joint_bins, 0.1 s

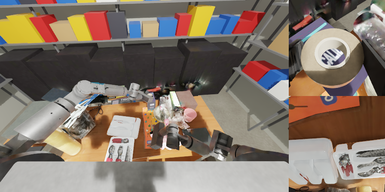R joints 123 -84 -144 -95 -150 -90 -1, 348 -25 124, 10 43 -90, -97 23 0, 96. L joints 4 93 54 -48 131 -17 93, 751 -35 211, 65 -48 -59, -59 -80 0, 54. Torso joints 433. Base. Camera 58 2 928, 69 2 -72, 0 -100 -2

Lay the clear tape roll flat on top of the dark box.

128 128 128 128 128 128 128 254 128 128 128 128 128 128 128 113 128 128 128 128
